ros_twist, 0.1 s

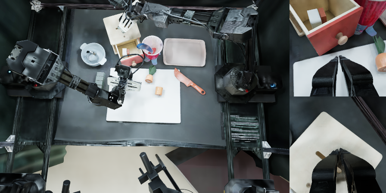R 269 98 124, 33 57 -75, 87 -50 0, 0. L 35 56 57, 81 -18 -56, -21 -98 1, 0. Camera -259 -24 888, 21 0 -98, 2 -100 0

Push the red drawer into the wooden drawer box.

right_twist: {linear: {x: -0.005, y: 0.000, z: -0.013}, angular: {x: 0.00, y: 0.00, z: 0.00}}
right_gripper: {position: 0.000}
left_twist: {linear: {x: 0.095, y: 0.021, z: 0.010}, angular: {x: 0.00, y: 0.00, z: 0.00}}
left_gripper: {position: 0.000}
